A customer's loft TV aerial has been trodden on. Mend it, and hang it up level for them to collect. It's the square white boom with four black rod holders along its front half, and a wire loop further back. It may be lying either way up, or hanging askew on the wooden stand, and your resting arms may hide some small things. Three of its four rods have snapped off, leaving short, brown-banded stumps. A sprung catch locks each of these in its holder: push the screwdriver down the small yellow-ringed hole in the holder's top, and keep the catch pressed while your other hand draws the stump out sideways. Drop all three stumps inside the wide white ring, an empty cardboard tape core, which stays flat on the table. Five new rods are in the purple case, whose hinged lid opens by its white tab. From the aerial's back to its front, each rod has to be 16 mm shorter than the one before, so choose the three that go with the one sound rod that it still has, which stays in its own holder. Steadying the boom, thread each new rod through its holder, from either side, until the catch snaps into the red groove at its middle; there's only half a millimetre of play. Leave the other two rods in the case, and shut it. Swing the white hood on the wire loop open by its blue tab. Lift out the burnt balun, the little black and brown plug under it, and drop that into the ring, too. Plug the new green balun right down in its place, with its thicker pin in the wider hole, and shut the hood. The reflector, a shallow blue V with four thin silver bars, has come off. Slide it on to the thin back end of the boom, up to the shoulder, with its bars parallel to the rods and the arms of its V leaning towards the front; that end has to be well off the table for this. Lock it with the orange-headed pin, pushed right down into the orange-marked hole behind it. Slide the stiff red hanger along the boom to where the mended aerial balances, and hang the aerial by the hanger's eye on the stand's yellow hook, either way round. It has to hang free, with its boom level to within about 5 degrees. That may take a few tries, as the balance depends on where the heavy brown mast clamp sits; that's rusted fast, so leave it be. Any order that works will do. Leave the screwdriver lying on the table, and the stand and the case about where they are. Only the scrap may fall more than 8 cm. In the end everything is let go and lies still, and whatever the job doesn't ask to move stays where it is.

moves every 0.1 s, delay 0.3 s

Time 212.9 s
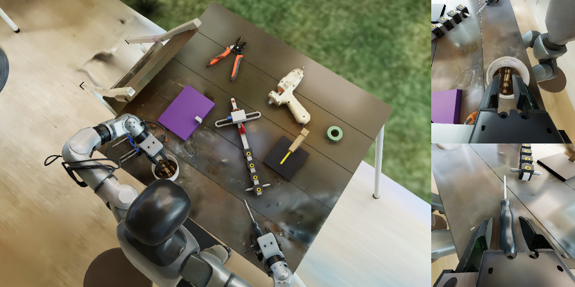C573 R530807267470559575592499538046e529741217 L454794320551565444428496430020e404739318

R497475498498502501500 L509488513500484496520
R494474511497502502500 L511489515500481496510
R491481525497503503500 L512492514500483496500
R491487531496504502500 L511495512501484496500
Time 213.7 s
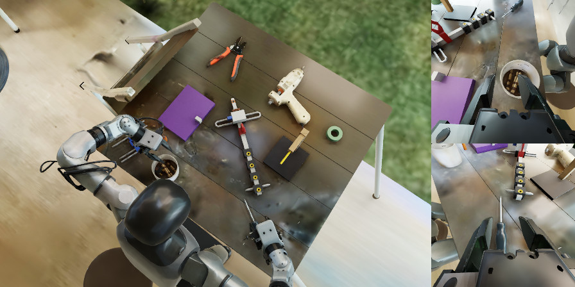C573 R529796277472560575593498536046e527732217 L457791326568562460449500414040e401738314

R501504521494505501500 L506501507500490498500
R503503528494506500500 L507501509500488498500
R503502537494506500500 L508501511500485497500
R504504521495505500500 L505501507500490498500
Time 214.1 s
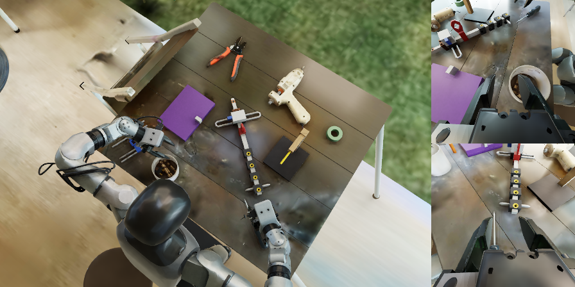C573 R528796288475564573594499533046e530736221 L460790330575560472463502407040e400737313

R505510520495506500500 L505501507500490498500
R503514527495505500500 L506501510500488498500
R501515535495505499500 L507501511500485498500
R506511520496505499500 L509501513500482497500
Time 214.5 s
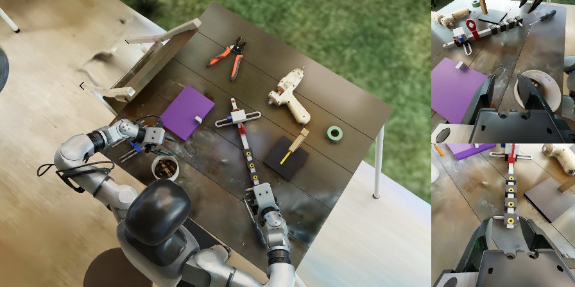C573 R529797300479568570596500528046e534741229 L463790333580557485478504402040e399737313

R505506506498504499500 L511501515500479496500
R503502499 L512502517500478496500
L512502517500478496500
L511502517500478496500
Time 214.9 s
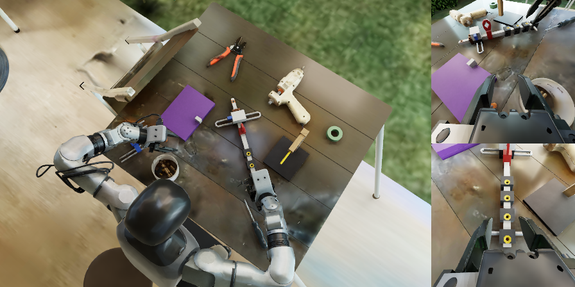C573 R529800309482571568597501525046e535746237 L465790338584555500497505400040e399737313

L511501516500477495500
L511501516501477495500
L511500517501478495500
L511500517501478495500
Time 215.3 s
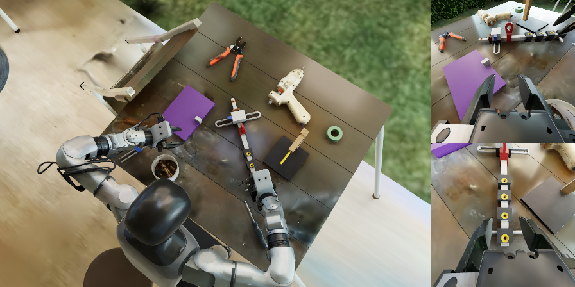C573 R530800309483571568597500524046e535746237 L469791344583551524525505403040e401738315

L510500518501477495500
L510502517501478495500
L509503516501480495500
L506501513502485496500
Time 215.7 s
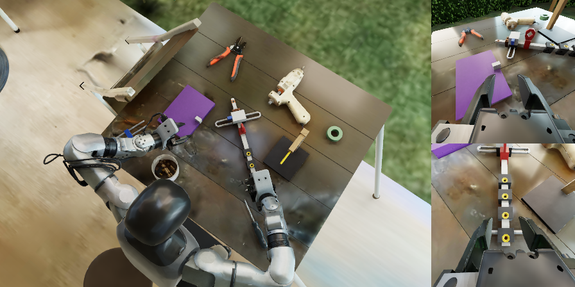C573 R529800308483571568597501524046e535746237 L474792350576546546550504414040e405741319

L505499512503488496500
L504499510503491497500
L506500508502492497500
L505500507502493497500
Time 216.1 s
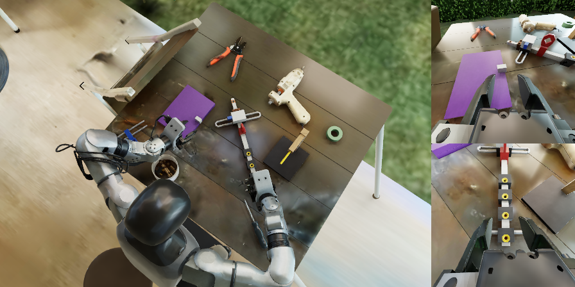C573 R529800308483571568597501524046e535746237 L476795354565544562568502427040e411745325

L505501506502493497500
L505500507502493497500
L505498506502495498500
L503496504502498498500
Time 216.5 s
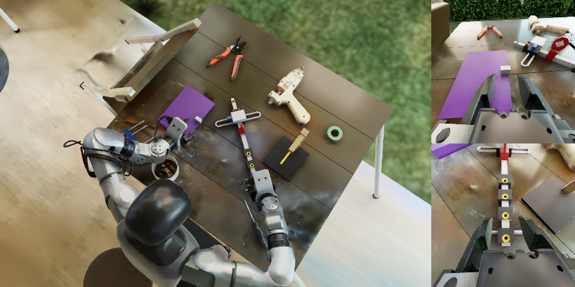C573 R529800309483571568597501524046e535746237 L477797357559542569576501435040e415749327

L502496501
L503495500
L504495500
L504495500
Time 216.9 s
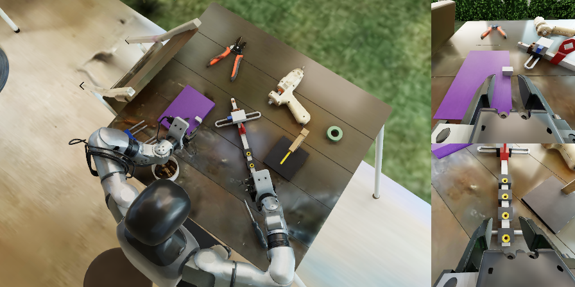C573 R529800309483571568597501524046e535746237 L477798358555541573580500439040e417751327

L504495500
L504495499
L504495500
L504495499
L503496499
L504496499
L503496500
L503496500
L503496500
L503496500
L503496500
L503496500
L503497499
L502497499
L503497499
L502497499
L502497499
L502497499
L502497499
L502497499
L502498500
L501499500
L501499500
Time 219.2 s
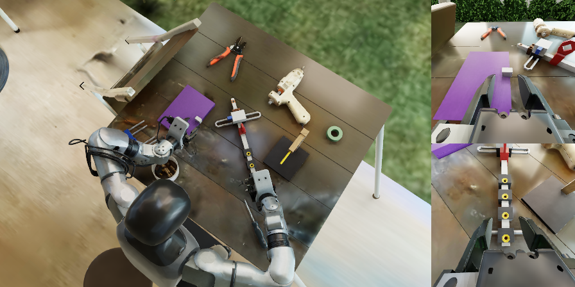C573 R529800309483571568597501524046e535746237 L478797358556540573579500439040e417751327

hold
Le491509495
Le482520489
L503496501e479527485
L509485505504501498500e483529483
L510481507505501497500e487530482
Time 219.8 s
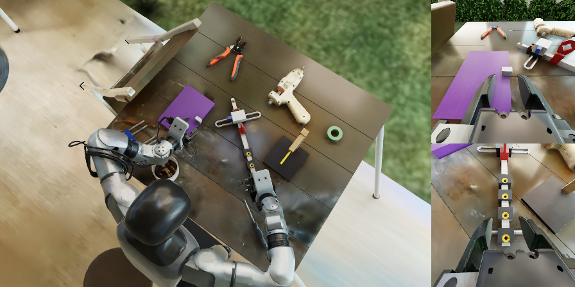C573 R529800309483571568597501524046e535746237 L477799357555542572580500440040e416753326

L507482507505501497500e491531481
L505483508504501497500e495531480
L503486507504501498500e499532479
L501489506503500500500e504532479
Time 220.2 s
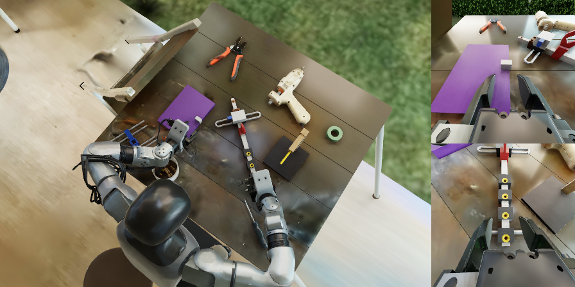C573 R529800309483571568597501524046e535746237 L477801356555543572580499440040e409765320

L499492505503500501500e508531478
L498494504e511529478
L496497502e515527478
L496498501e518525478
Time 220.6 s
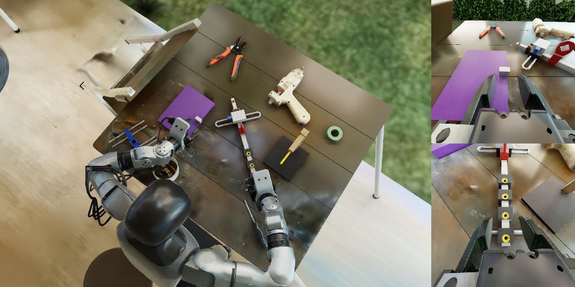C573 R529800309483571568597501524046e535746237 L479798358556540572579498439040e409777312

L496499500e519521480
L497500500
L498501499
L500501498
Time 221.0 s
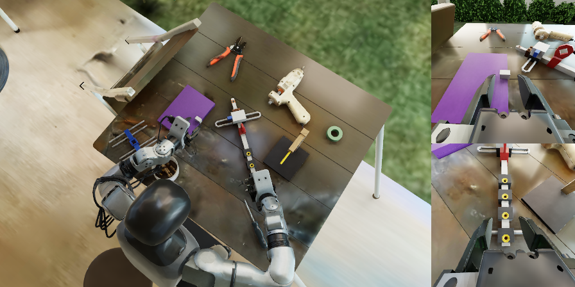C573 R529800309483571568597501524046e535746237 L479797358557539573579498439040e414786304

L502501496
L503500496
L503501495
L503501495
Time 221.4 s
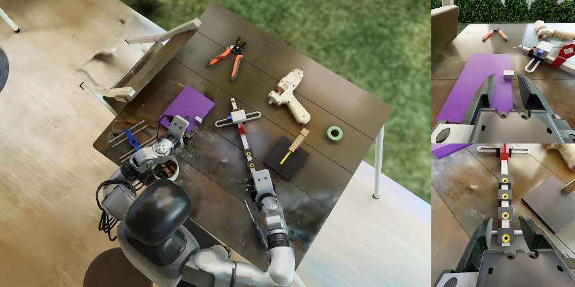C573 R529800309483571568597501524046e535746237 L478797359555539574580500440040e417789302

L503501495
L503501495
L503501495
L503501495
L503501495
L503501496
L502501497
L501501498
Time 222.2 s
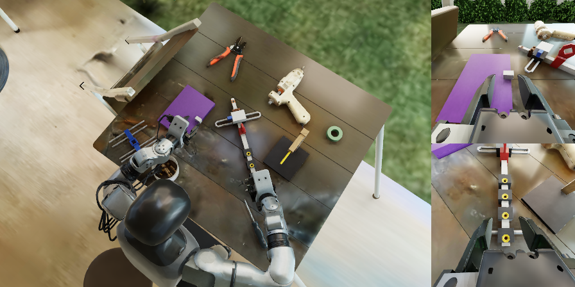C573 R529800309483571568597501524046e535746237 L478796359555539574580500440040e417789302

L501501498
L501501498
L501501499
L502500499
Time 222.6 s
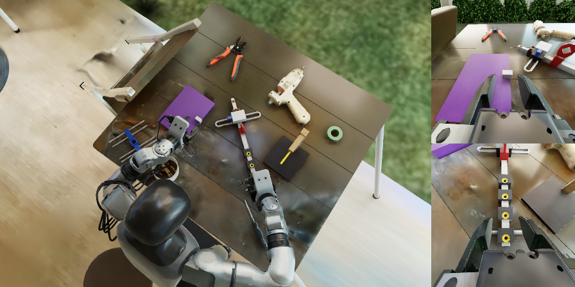C573 R529800309483571568597501524046e535746237 L478797359556539573579500439040e417789302

L501500499
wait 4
R500507502500500501500 L504506502500500499500
R499514504501500502500 L506511504501500499500
R499518504 L507513508
R499518502 L508510509502500499500
R500511501 L508509510
R500506501 L508508510
R499503500500500500487 L505505507
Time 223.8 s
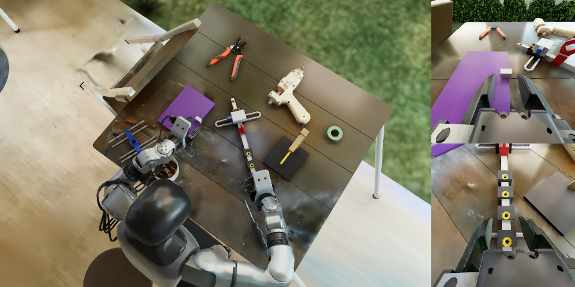C573 R529805310482570569597502523046e535749238 L480800360556539573579500439040e418789302

R498502500499499500487 L502502504
R498502500499499500492
R498502500
R499502500
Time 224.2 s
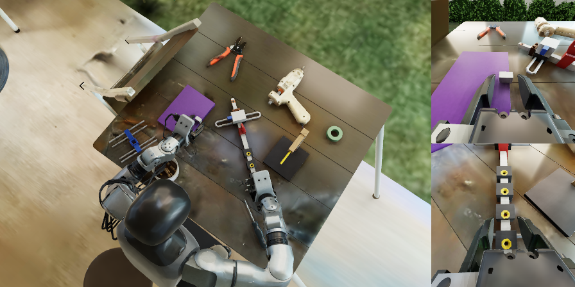C573 R529806310482570569597502523034e535750238 L482803363557538573579499439040e420790303

L501498501
R498501500
R498501500
hold
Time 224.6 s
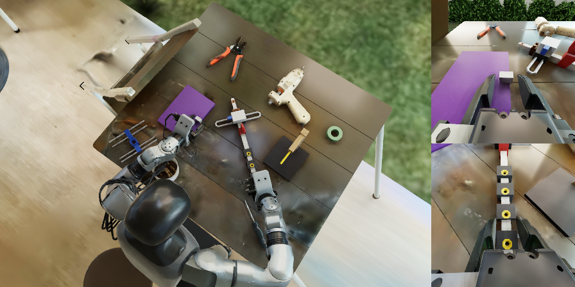C573 R529807310482570569597502523033e535750238 L482803363557538573579499439040e420790303

R498501500 L501500500500500500461
L500500500500500500461
R498501500 L501500500500500500476
L501500499500501499479
L501500499500501499479
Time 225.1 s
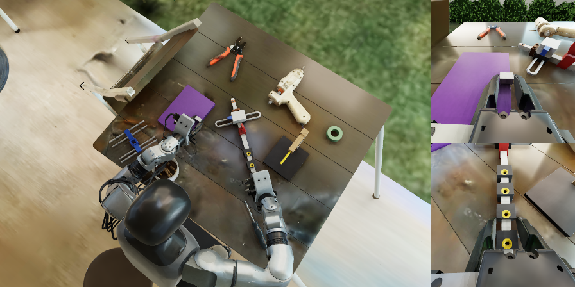C573 R529807310482570569597502523033e535750238 L482802363556538574579500439023e421790303

L501500499500501499479
hold
hold
hold
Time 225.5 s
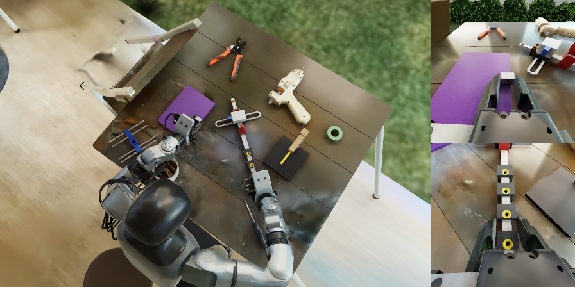C573 R529807310482570569597502523032e535750239 L482802363556537574579500439022e420790303

hold
L499493500495500494490
L498485501491501489490
L496480503488500485490
L495479503488500485490
L493479504488500485490
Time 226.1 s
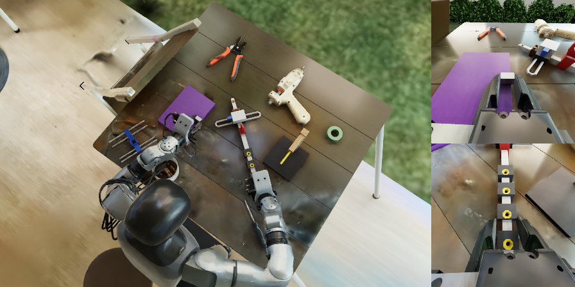C573 R529807310482570569597502523032e535750239 L482801363558537573579495439022e420789303

L492478504488501484490
L491479505488501484490
L491480507488501484490
L490481507488500484490
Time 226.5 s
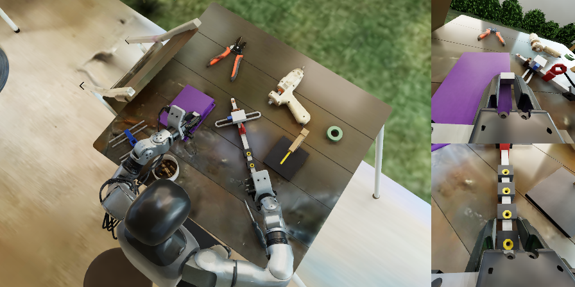C573 R529807310482570569597502523032e535750239 L481795364565536567576472441022e420789304

L489482508488500484490
L489483508488500484490
L488483509488501484490
L487485509488500484490
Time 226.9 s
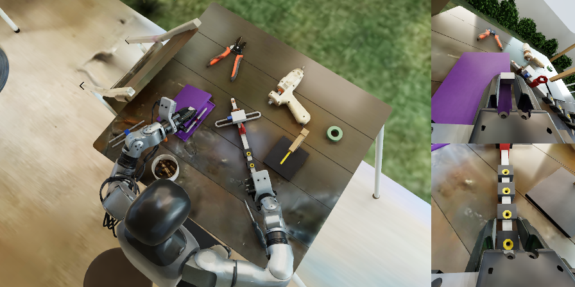C573 R529807310482570569597502523032e535750239 L478788367572533562569450447022e420788306

L486485509488500484490
L491490506492500489490
L495494503497501495490
L499497500
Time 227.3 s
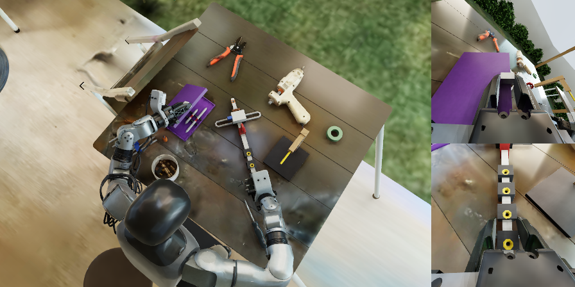C573 R529807310482570569597502523032e535750239 L473783370578527557556429457022e419786309

L499497500
L499497500500500500540
L500498500500500500540
L500498500500500500540
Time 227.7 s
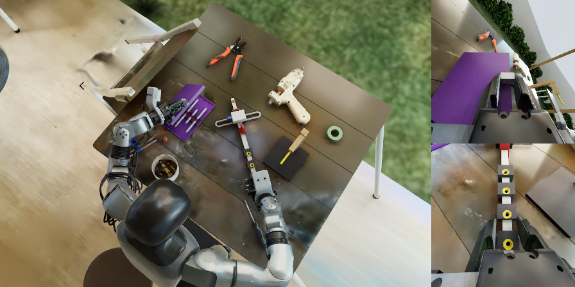C573 R529807310482570569597502523032e535750239 L472782371579525556553426459022e419785310

L500498499500500500520
L500498499500500500506
L500498499
hold
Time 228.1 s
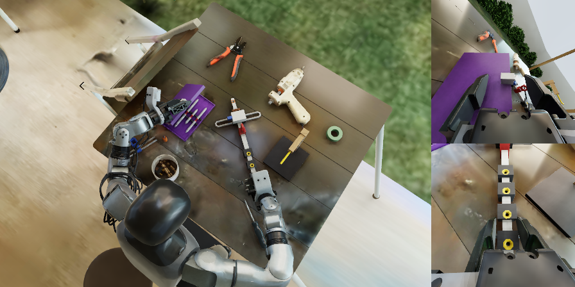C573 R529807310482570569597502523032e535750239 L472782371579525556553426459067e419785310

hold
hold
hold
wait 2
L496502496504501507500
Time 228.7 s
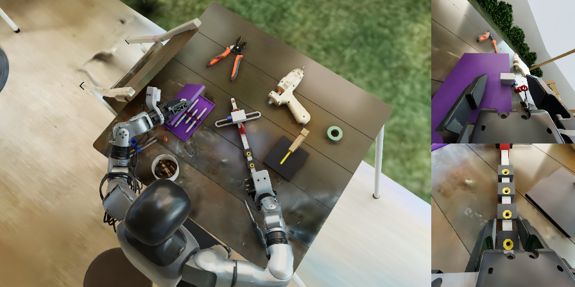C573 R529807310482570569597502523032e535750239 L472782371579525556553426459070e419785310

L492505492508502514500
L489507490511502519500
L490508489511502520500
L490509489512502520500
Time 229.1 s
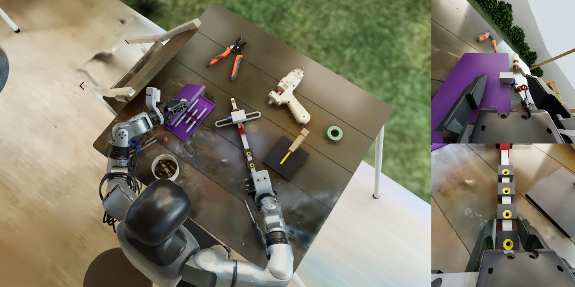C573 R529807310482570569597502523032e535750239 L471782370578526556555429457070e418785309

L490510488512501520500
L491510488512501520500
L491510488512501520500
L490510490512501521500
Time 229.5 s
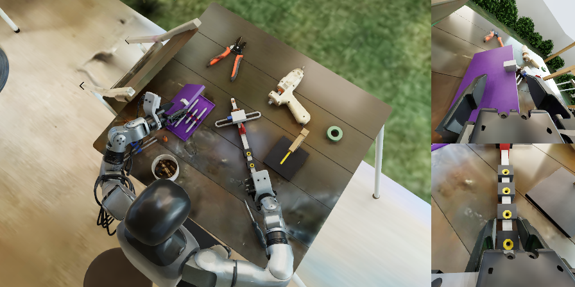C573 R529807310482570569597502523032e535750239 L467785366572537559569452446070e412784306

L489510490512501521500
L486505494511499517488
L484501498510498513488
L479493506508495506480
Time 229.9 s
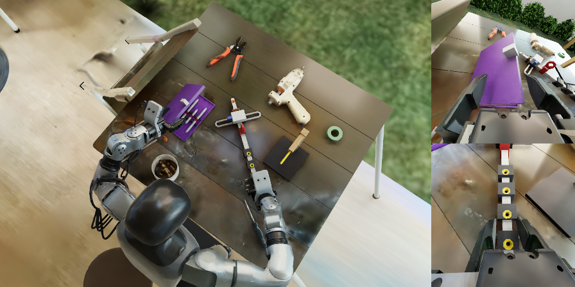C573 R529807310482570569597502523032e535750239 L464788361565543563575474440070e408783304

L474486513507492501485
L470486518507488497482
L466491520507485497488
L464499521507484497494
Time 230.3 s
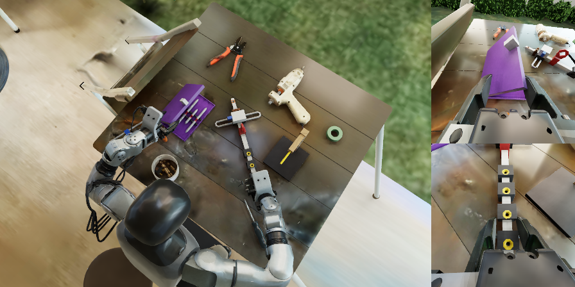C573 R529807310482570569597502523032e535750239 L460787360559544568578490438049e405782301

L465503521507485497500
L470508520505486497494
L474509518504488497494
L478512515503489497500
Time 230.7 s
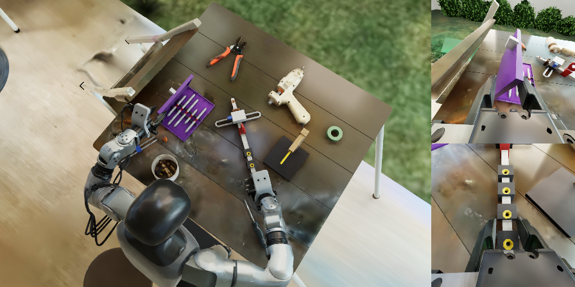C573 R529807310482570569597502523032e535750239 L450785366551536579586489450034e404783297

L479513513503490496500
L485510509502493498500
L490506505501496501500
L496502494
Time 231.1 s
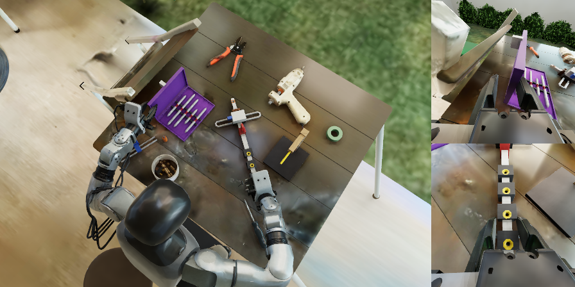C573 R529807310482570569597502523032e535750239 L443787372541529586591485461029e405785294

L498500487
L499499488
L496498491
L494498491
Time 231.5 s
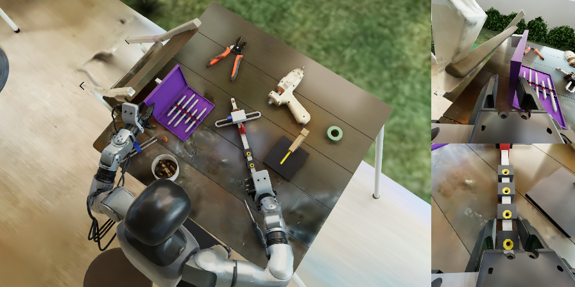C573 R529807310482570569597502523032e535750239 L441789372538527588592484465029e406786292

L494499491
L495499492
L494499492
L494499492
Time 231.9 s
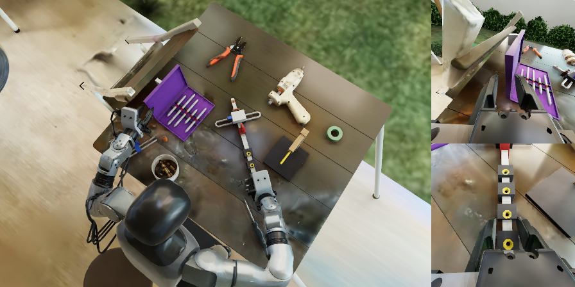C573 R529807310482570569597502523032e535750239 L440788368538527588592485465029e405786289

L494499492
L495501495
L496501498
L496502499
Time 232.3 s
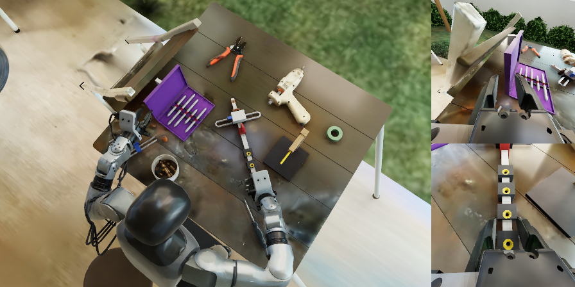C573 R529807310482570569597502523032e535750239 L440787365538527588592485464029e404786286

L496503499
L496503499
L496503500
L496503500
L496503500
L496503500
L496503500
L496503500
L497503500
L497502500
L497502500
L497503499
L504503495496502508488
L512504491493504515488
L518505486491507520494
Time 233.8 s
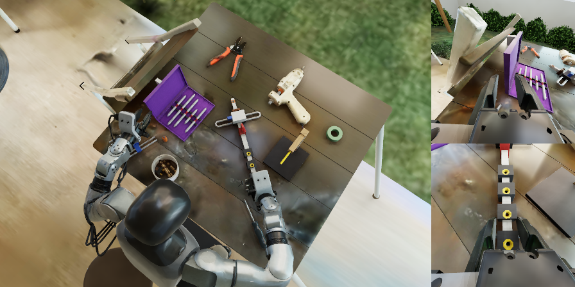C573 R529807310482570569597502523032e535750239 L439786365538527588592485465029e403785287

L519506485490507521500
L518511488489507521500
L518514491489507521500
L515521498488506522500
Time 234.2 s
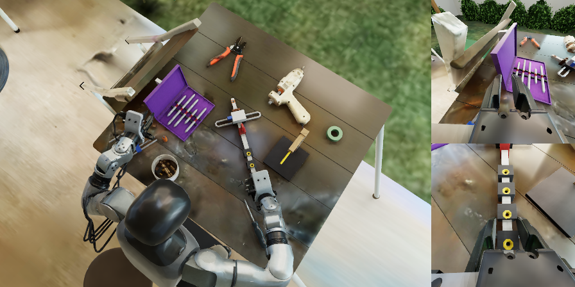C573 R529807310482570569597502523032e535750239 L443786362537538585592499460017e402783292

L514526503488506522500
L512529507487506522500e511479534
L511529508488505521500e511478530
L506522505491503515500
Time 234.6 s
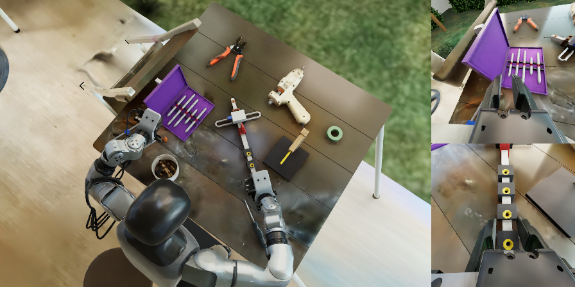C573 R529807310482570569597502523032e535750239 L451788361533554577586517452017e405779305

L504520505493501510500
L501516507496501508500
L500513510497501508500
L497509508499500506500e500490506
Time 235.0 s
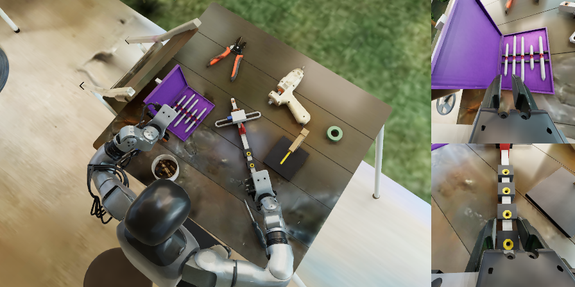C573 R529807310482570569597502523032e535750239 L456795363525569568577528443017e409773315

L497506508499499504500e498490505
L499505508500499502500
L501506508
L498505510500499502500
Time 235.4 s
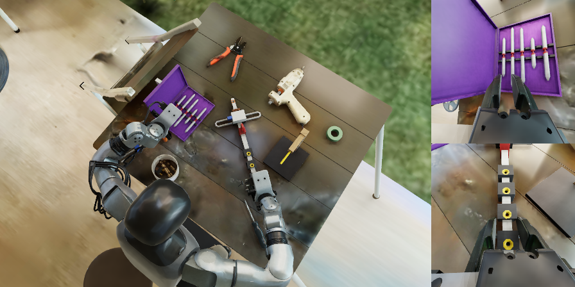C573 R529807310482570569597502523032e535750239 L456800365521573565574533441017e412772318

L498503509
L498501508
L498500507501499501500
L499498507
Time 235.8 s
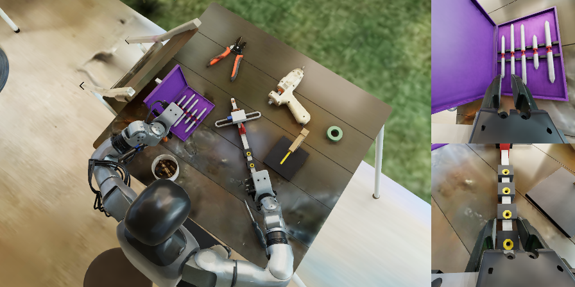C573 R529807310482570569597502523032e535750239 L457802366520575563573532439017e412770319

L499498506
L498497505
L499497505
L499497505
